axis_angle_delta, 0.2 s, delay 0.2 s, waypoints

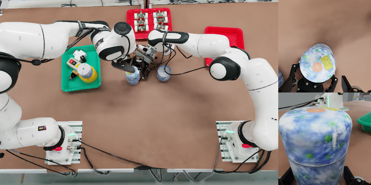R 383 94 13, -70 59 -41, 64 76 0, 89. L 389 96 156, 0 -3 -100, 35 94 -3, 89. Camera -62 34 1051, 31 2 -95, -2 -100 -3

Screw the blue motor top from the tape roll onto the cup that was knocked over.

right position: 4.6 -3.5 3.7; rotation: 0.17 0.05 -0.98 0.8
left position: 0.4 13.9 1.1; rotation: 0.09 0.01 1.00 21.8
